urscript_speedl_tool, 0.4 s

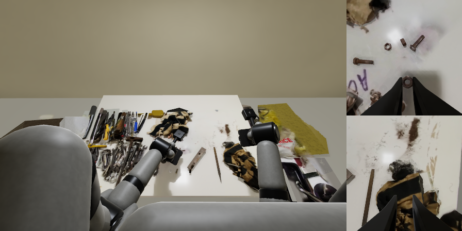R 296 597 444, -7 84 53, 99 0 13, 18. L 5 721 436, 27 89 38, 82 -1 -57, 12. Base. Camera 738, 0 71 70, 100 0 0

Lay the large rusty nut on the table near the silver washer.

speedl(in_tool([0.000, 0.000, 0.000, 0.00, 0.00, 0.00]), a=5) # right
rq_move(200) # right
speedl(in_tool([0.032, -0.005, -0.044, 0.01, 0.01, -0.02]), a=5) # left
rq_move(255) # left
set_base([0.000, 0.000, 0.000])
